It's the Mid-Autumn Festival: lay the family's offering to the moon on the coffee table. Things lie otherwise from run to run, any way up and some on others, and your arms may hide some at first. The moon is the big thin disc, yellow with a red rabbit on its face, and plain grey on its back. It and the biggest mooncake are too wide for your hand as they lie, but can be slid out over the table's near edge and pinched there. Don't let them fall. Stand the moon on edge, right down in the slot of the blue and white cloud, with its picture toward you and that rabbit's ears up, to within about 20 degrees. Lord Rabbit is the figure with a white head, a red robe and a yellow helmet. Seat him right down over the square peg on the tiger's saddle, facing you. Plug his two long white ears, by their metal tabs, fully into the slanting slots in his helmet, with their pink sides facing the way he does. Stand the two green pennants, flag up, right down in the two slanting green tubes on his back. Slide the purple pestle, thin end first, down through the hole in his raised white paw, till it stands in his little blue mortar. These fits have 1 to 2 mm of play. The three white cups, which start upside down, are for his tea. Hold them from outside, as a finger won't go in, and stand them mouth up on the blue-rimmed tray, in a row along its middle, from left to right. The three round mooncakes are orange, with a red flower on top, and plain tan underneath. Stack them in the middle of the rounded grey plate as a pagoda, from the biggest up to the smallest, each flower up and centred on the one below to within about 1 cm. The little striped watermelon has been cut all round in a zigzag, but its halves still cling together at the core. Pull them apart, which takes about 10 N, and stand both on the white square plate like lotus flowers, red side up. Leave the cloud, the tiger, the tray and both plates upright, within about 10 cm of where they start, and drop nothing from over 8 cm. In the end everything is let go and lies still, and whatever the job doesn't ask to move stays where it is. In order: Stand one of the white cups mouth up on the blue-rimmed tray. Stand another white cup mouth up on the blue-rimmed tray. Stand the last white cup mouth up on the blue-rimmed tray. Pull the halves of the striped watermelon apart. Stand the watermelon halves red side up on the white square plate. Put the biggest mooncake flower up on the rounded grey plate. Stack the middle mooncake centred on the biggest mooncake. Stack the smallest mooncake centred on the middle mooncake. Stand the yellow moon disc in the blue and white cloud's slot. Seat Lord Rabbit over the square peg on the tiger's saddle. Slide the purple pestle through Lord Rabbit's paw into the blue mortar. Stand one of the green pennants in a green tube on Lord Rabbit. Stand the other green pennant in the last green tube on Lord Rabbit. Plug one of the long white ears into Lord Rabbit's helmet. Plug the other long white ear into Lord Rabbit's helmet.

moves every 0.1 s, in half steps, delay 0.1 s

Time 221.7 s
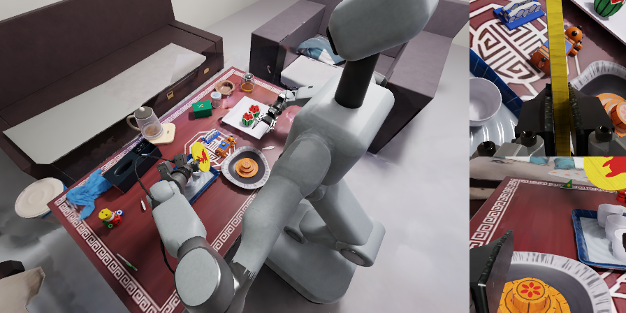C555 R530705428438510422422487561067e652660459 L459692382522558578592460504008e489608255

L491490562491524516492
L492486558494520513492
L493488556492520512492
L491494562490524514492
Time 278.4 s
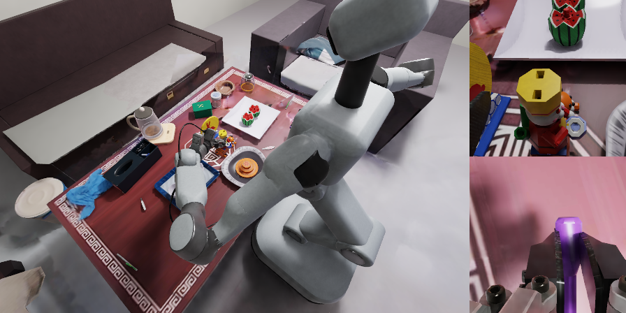C555 R586737466439578483447476581014e691626436 L482703424536545582591504458081e476642278

R458490479499500510490 L507504492
R458490479499500510490 L504504493505498497509
R443486476500502513490 L502502492507496498509
R433482467500502515490 L504506489505494497506
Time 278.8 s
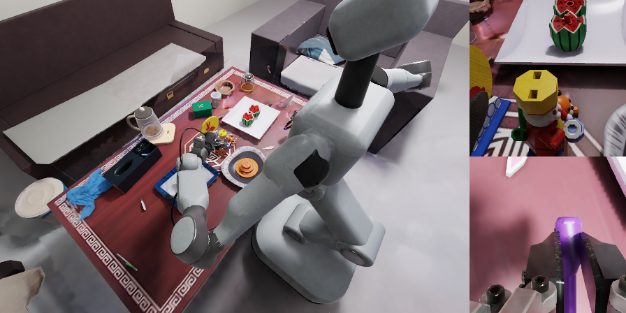C555 R575735461433572484450471582015e690629436 L483703423535541584592504460088e478642276

R458488479499502510490 L505504491
R458490479499502510490 L507506492503498497500
R444488477500502513490 L505506491506496495500
R433484467500502515490 L504512489506494495500
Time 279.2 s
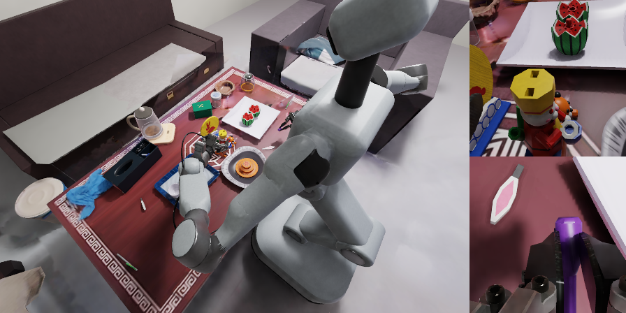C555 R565733457427567486454467583015e689633436 L484703421534538586593504462089e479641274

R458488479499500510490 L502512492
R458488479499500510490 L505514491503498499507
R444486479500502513490 L503516490505496497507
R433484467498502514490 L505524485505496497505
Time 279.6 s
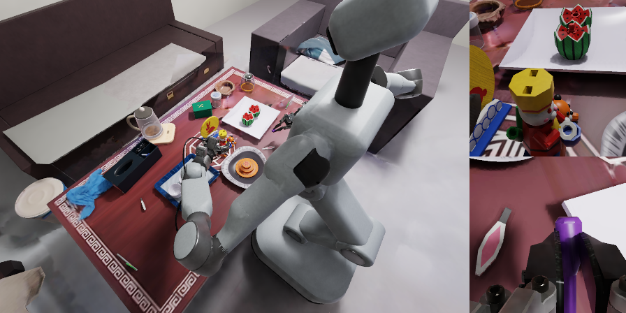C555 R555730452421560487458464583015e687639435 L484705420532534589594504465095e480642273

R456488478499502510490e492536485 L504518489
R458488481499502510490e491538481 L505516491503496497500e513512493
R444486477500502513490 L503514490505494497500e515514492
R432482471499502516490 L506522487506496495500
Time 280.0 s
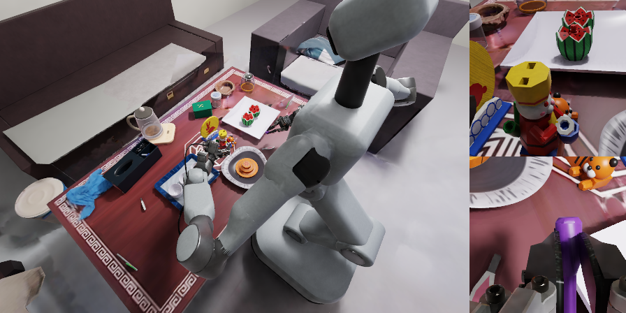C555 R545728448417554488463461584015e685646432 L485708418530530591595504468096e482643272

R458488481499502510490 L504512495
R460488481500502508490 L502516494503496499500
R444486477500502513490 L504518493505496497500
R430480468499502516490 L508528488506496495500
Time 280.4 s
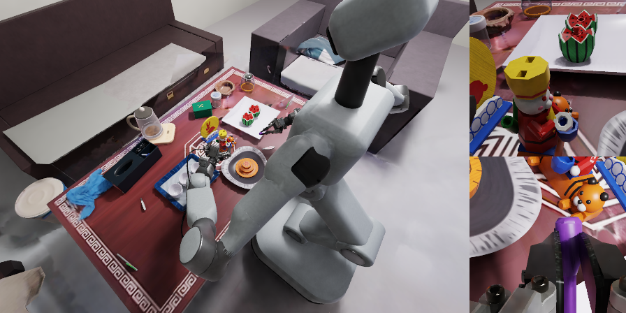C555 R534725443412547489467458585015e681655429 L485710417528526592595504470096e484645271

R458488481499502510490 L507520492
R459490483499502510490 L505522491501498498500
R446490479500502513490 L504522493505496497500
R434486469500502515490 L505530489505496497500
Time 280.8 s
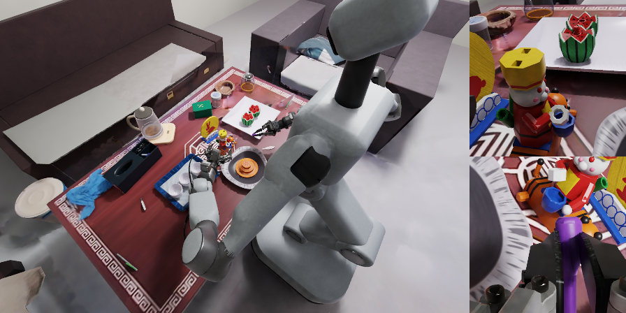C555 R524723439408539491473456585015e676663425 L486713415526522594596503472096e485647271

R460490481500502508490 L507524492
R461490484497502510490 L504520493503496497500
R446488479500502513490 L504522493505496497500
R434484469500502515490e455552463 L507532490503496497500
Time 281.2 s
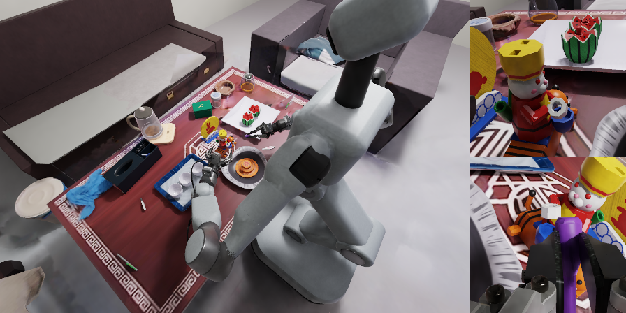C555 R513720434405532493478454586015e670671421 L487717414525519595597503474096e487650271

R460490481499502510490e472532475 L504520493e520522496
R459490483499502510490 L504520493503498497500e522524496
R446490479500502513490 L500520494505496497500
R435484467497502516490 L503530490503496497500
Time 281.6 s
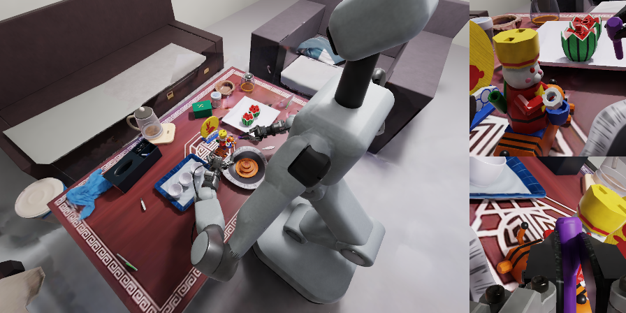C555 R503717430403523494483452586015e663678416 L487721412523516596597502476096e490654271

R462494482500502508490 L504520493
R462494482500502508490 L504520493503498499500e523524499
R453492481501502511490 L504520493505496497500e530530499
R451490475498500512490 L504522493503496497500
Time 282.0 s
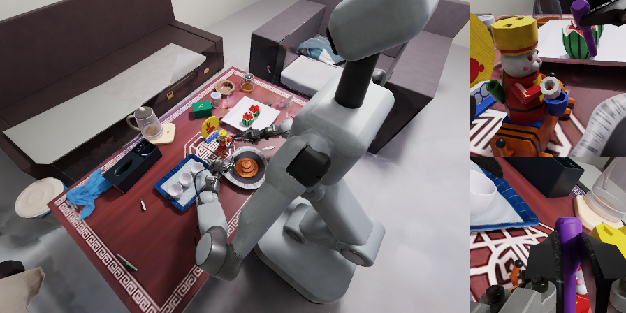C555 R493715426401516496489451586015e656684413 L488724411521513597598501478096e493658271

R461494484500502508490 L502520494503498499500
R476498490 L501510498
R479504494499500504490 L501514496501498498500e526520498
R480510498500500506490 L504514495e530524497
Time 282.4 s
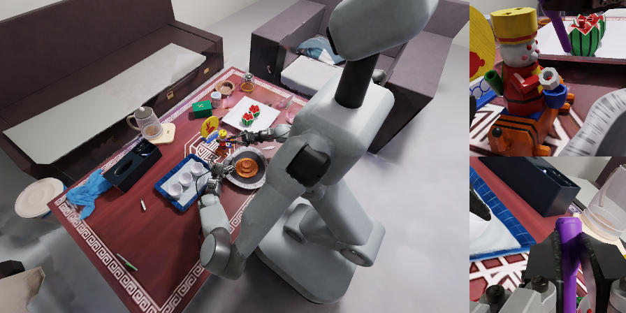C555 R487714423401511497492451587015e650687410 L488726410521511597598501479096e496661272

R480510496500500506490 L502516494501496498500
R486510498 L499512496
R488506498499500504490 L501510498503498499500
R488504498 L501508498e525520501
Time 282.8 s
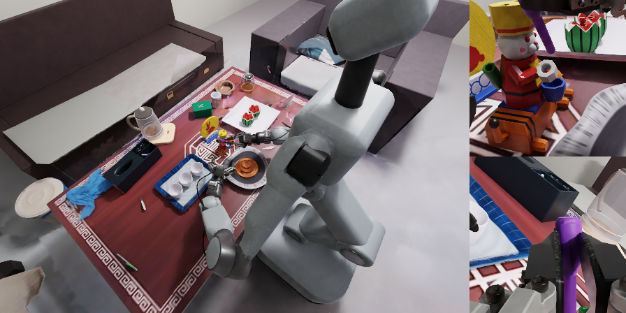C555 R484715423400507497494451587015e646689409 L488729409519510598598501481096e500664271

R490508497499502502490 L503508497e530522499
R490506497501502504490 L499508497
R489506495e490502514 L499508497503498499500
R494506500e495500517 L501506498
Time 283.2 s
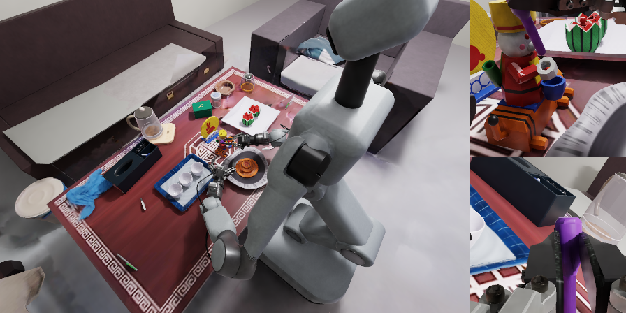C555 R482716422400505498496451587015e644690409 L489730409519508598598501481096e503667272

L501506498e513508500
Le511506499
hold
hold
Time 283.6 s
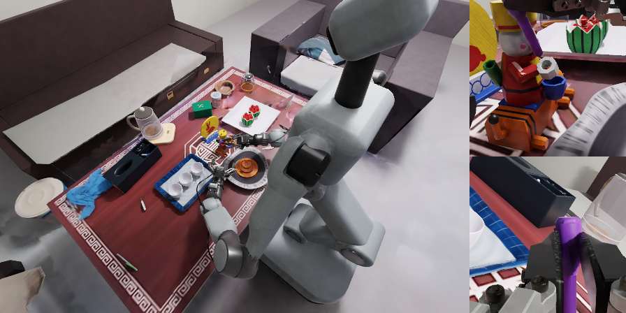C555 R481716422400505498496451587015e644690410 L488730409519508598598500481096e504668272

L502502501
L502502501
hold
hold
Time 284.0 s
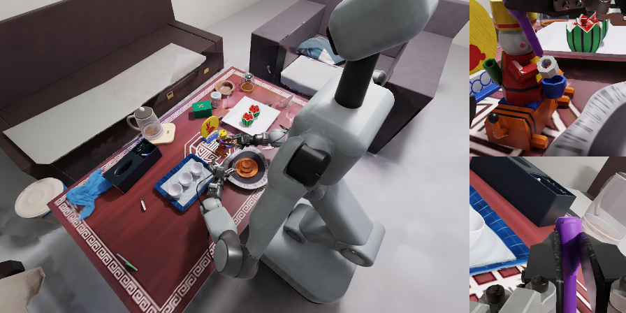C555 R482717423400505498496451587015e644690411 L489730409519508598598500481096e504668272

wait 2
R502504501
R503508503
R505508504
R505506506
R506508506
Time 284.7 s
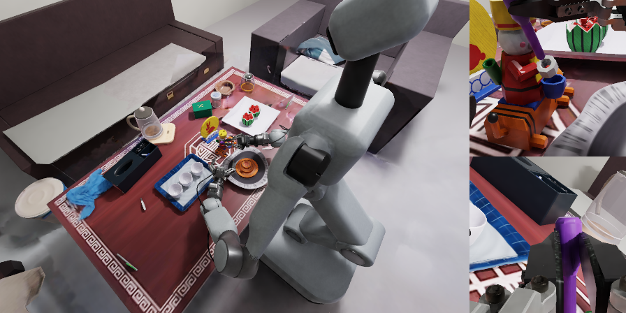C555 R482718423400505498495451587015e644690411 L489730409519508598598500481096e504668272

R506508506e504496514
R504508508e502498515
R501506503
R501504503
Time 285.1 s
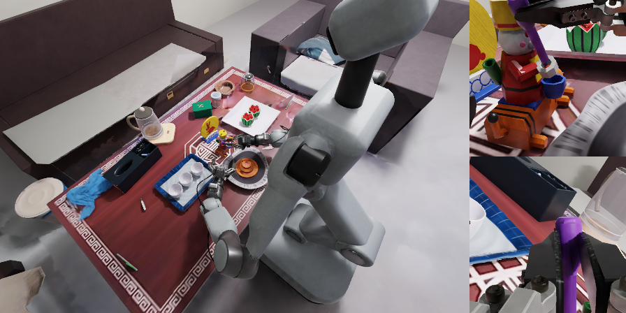C555 R483719424400505498496451587015e645689413 L489730409519508598598500481096e504668272

R501504503
R501504503
R501504503
R503504505
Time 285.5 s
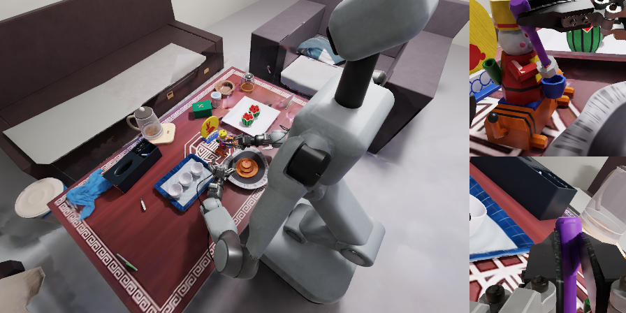C555 R483720424400505498496451587015e645689413 L489730409519508598598500481096e504668272

R503504505
R503506505
R502508507
R503512509
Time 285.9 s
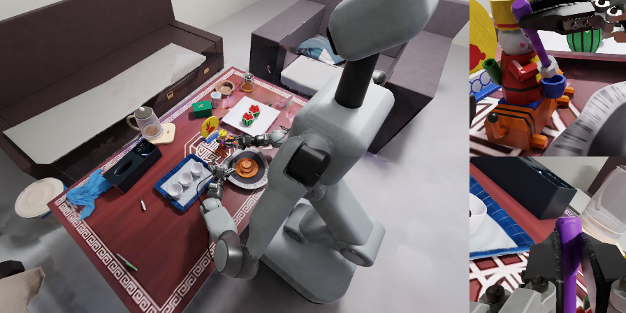C555 R484721425400505498496451587015e644689413 L489730409519508598598500481096e504668272

R504510508
R505508506
R505508506
R504512508
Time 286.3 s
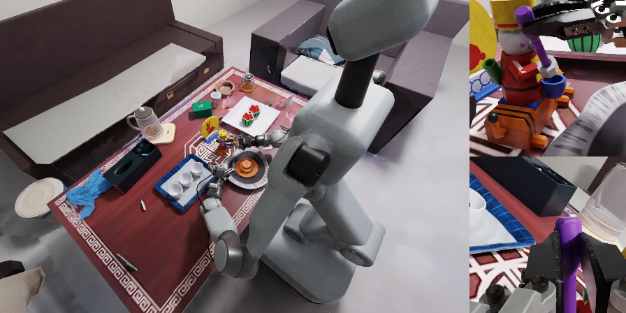C555 R484723426400505498496451587015e644689414 L489730409519508598598500481096e504668272

R504512508
R504512508
R503512509
R502508507
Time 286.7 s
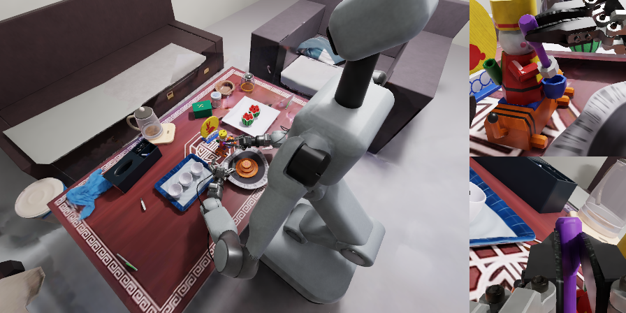C555 R485725427400505498496451587015e644689414 L489730409519508598598500481096e505668272

R504506508
R504508508
R504510508
R504510508
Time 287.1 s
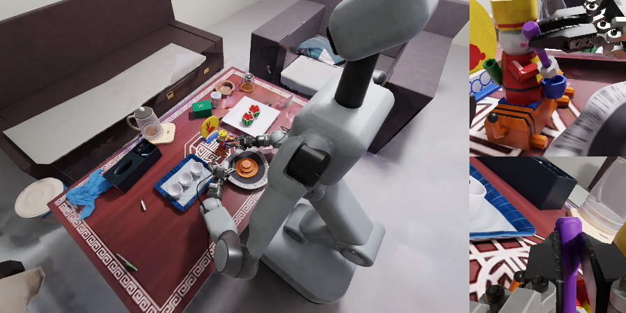C555 R486726428400505498496451587015e644689414 L489730409519508598598500481096e505668272

R504510508
R503512509
R502508507e498498512
R503506505e500498513
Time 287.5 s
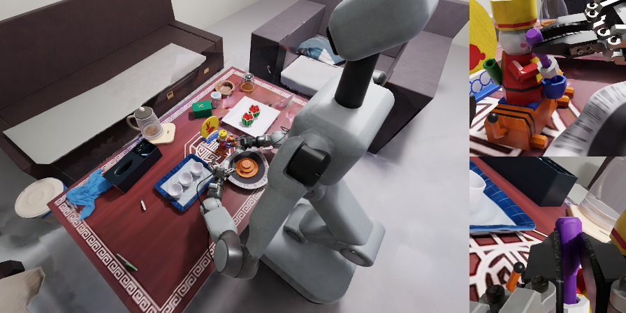C555 R486728429400505498496451587015e644689415 L489730409519508598598500481096e505668272

R501504503
R501504503
R501504503
R501504503
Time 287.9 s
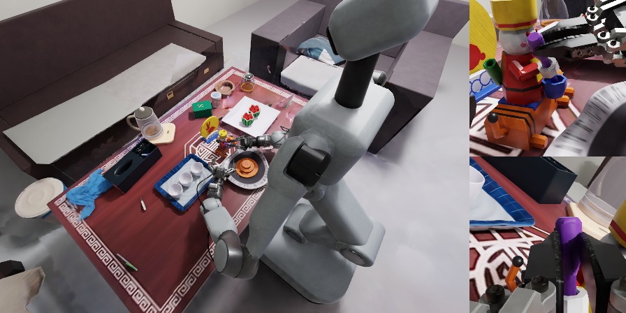C555 R486729429400505498496451587015e644689416 L489730409519508598598500481096e505668272

R501504504
R503504505
R503506505
R503506503
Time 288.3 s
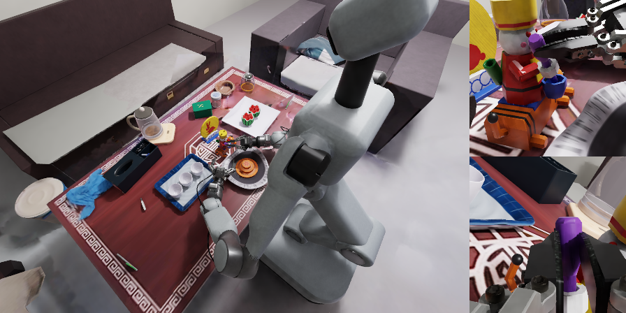C555 R487729430400505498496451587015e644689417 L489730409519508598598500481096e505668272

R501506503
R501506503
R501506503
R501506503
R501506503
R501504503
R500500500
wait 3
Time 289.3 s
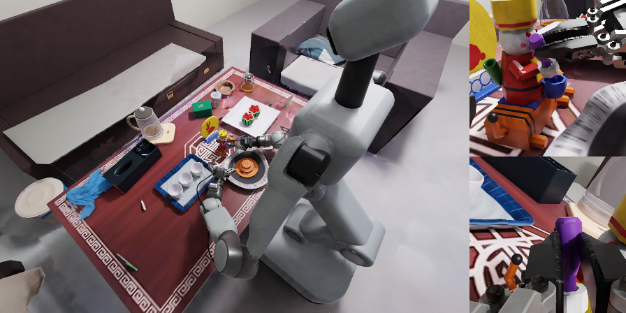C555 R487729430400505498496451587015e644689417 L489730409519508598598500481096e505668272

hold
R500500500500500500514
R500500500499500502512
R500498500499500502509
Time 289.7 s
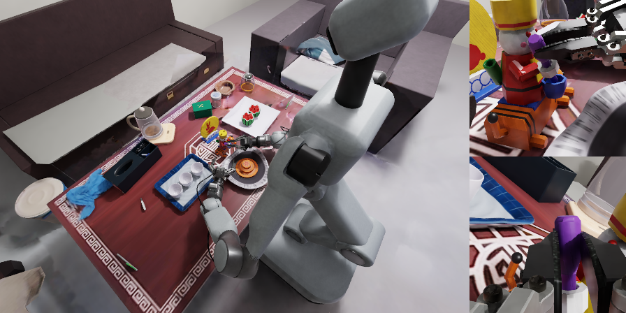C555 R487730430400505498496451587024e644689416 L489730409519508598598500481096e505668272

R499494497
R499492497
R498494499
R498496499
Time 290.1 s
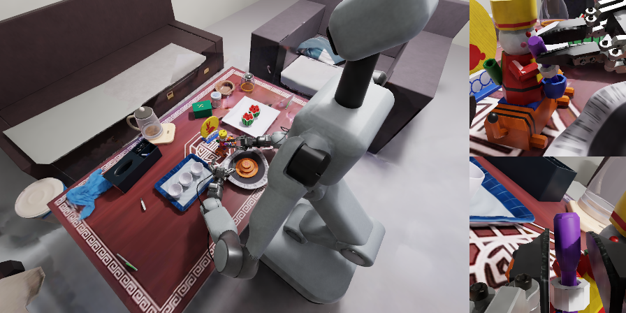C555 R487730430400505498496451587025e644689416 L489730409519508598598500481096e505668272

R513496500
R527498502
R541498502
R544494501
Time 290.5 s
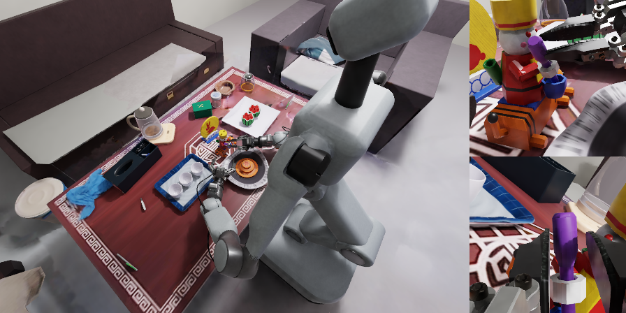C555 R491729430400504498496451587025e647688416 L489730409519508598598500481096e505668272

R534494500
R525492499
R523490501
R521490500
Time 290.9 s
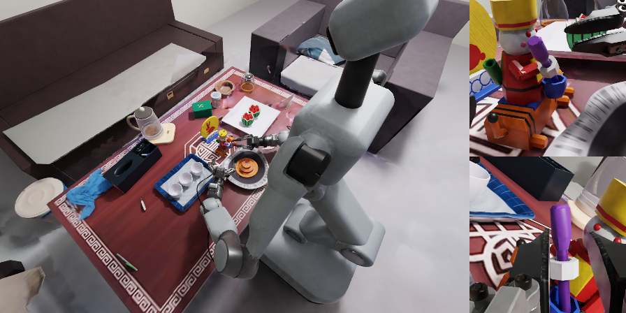C555 R497728430400504498496451587025e653685417 L489730409519508598598500481096e505668272

R516492501
R515494500e514488515
R512494502e514488517
R511496497
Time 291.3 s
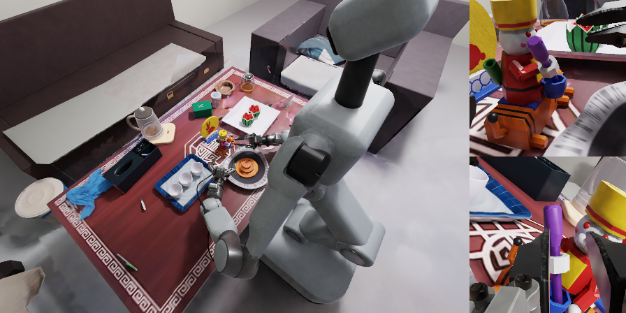C555 R500726431400504498496451587025e656683418 L489730409519508598598500481096e505668272

R511496497
R513498498
R508498500
hold
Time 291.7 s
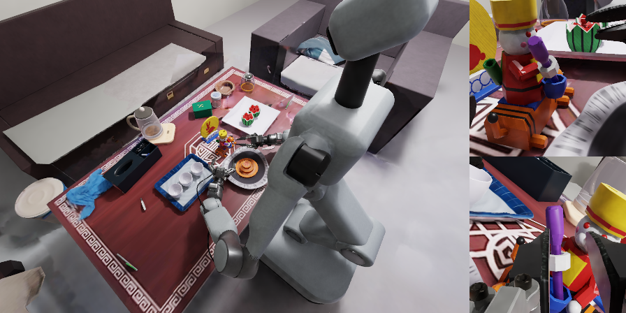C555 R502726430400504498496451587025e658681419 L489730409519508598598500481096e505668272

hold
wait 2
R521504521503498490507
R539508543508496480507
R529504540509498486505
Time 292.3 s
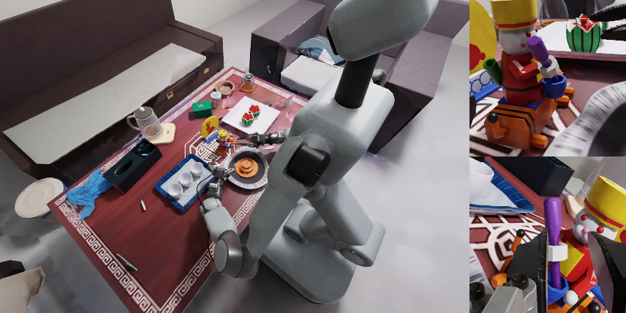C555 R506727435401512497491449586031e661678422 L489730409519508598598500481096e505668272

R527498534506498487510
R540508540506496479510
R542504553508496480507
R540502548508496481511
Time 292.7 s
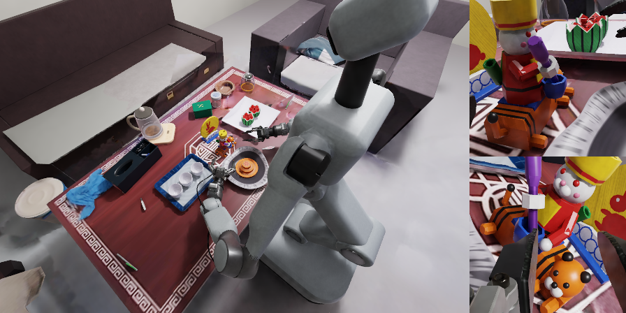C555 R513728443403524496483447583040e667670431 L489730409519508598598500481096e505668272

R543508549509496478510
R546508554509496478507
R525502533506498487500e512478514
R528504532504498487510e511478512
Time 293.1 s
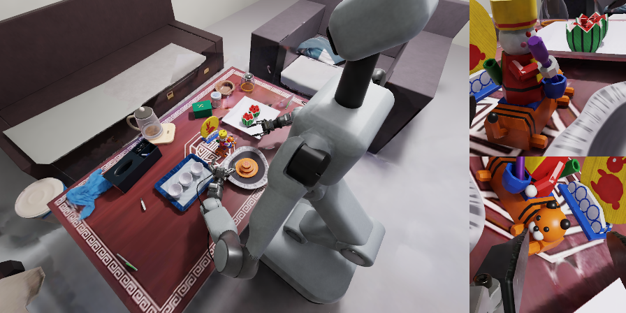C555 R521729453407537495474445579050e671661439 L489730409519508598598500481096e505668272

R540508541506496481510
R548508561511496476507
R529504536507498485500
R529504534504498487510
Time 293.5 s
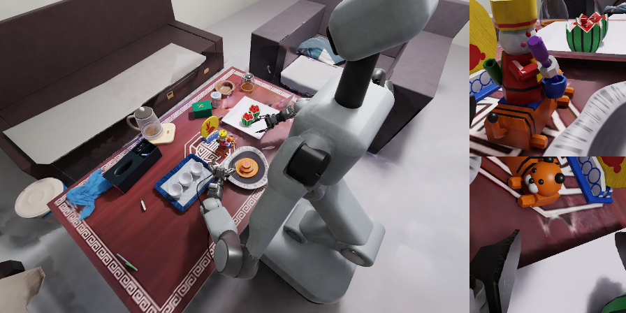C555 R529730462413549495465445576059e674654444 L489730409519508598598500481096e505668272

R541510542506496481510
R548508561510498476507
R531508537505498485500
R529506534507498485510e502480513
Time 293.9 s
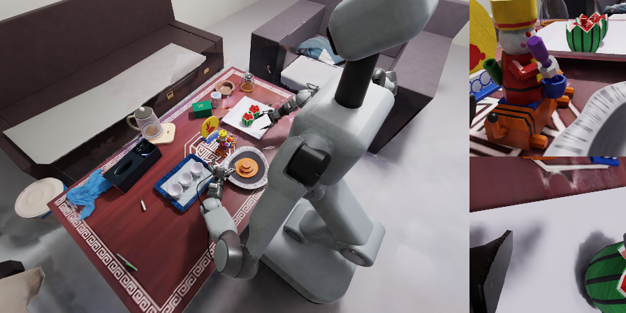C555 R537732470420560496457447573069e675646450 L489730409519508598598500481096e505668272

R542510546508498480510e501472517
R548506561509496478507
R532504539505498485500
R533506544507500485510
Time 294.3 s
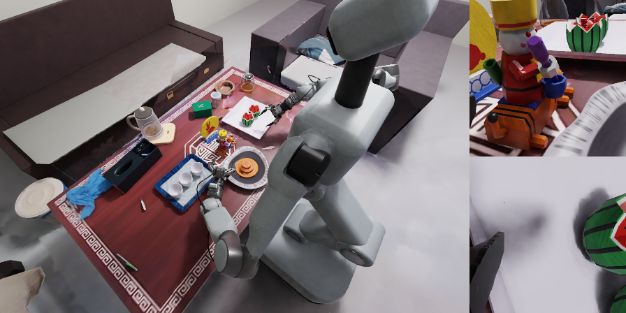C555 R545733479429570497448450570078e675640454 L489730409519508598598500481096e505668272

R542510548508496480510
R548510563510496476507
R531506543507500485500
R534508540507500485511
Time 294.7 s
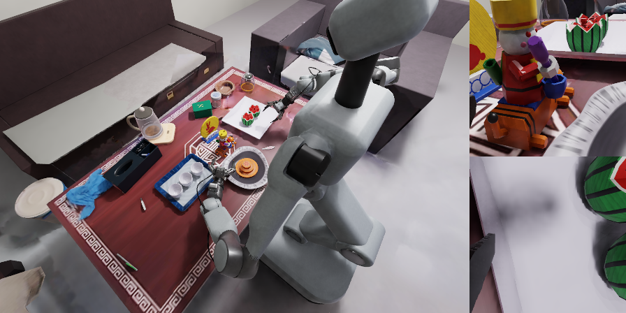C555 R552735488439579499441454566088e673635458 L489730409519508598598500481096e505668272

R544510547506498479510
R550508563509496478507
R531506543507498485500
R534508540505500485500e492504504
